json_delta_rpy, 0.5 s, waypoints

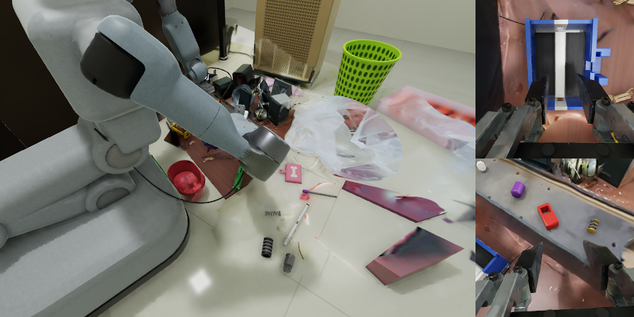R 501 21 130, 57 46 -68, 63 -77 0, 46. L 403 184 98, 2 -22 -98, -100 -7 0, 29. Camera -97 -660 893, 43 53 -74, 77 -63 0

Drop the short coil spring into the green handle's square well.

{"right": {"position": {"x": 35.2, "y": -16.9, "z": 5.0}, "rotation": {"roll": -0.4, "pitch": 0.5, "yaw": -24.3}}, "left": {"grip": 0.30}}
